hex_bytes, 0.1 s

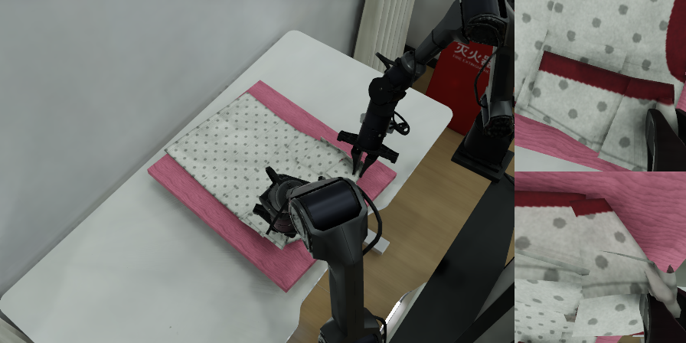R 238 1078 729, -17 93 -32, 87 -1 -49, 12. L 62 1085 575, 12 97 21, 91 -2 -41, 12. Camera 1222, -1 83 56, 100 1 0

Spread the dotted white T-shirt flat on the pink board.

80582782C7F78027FBFFF7F081681F7FD80C803FFF
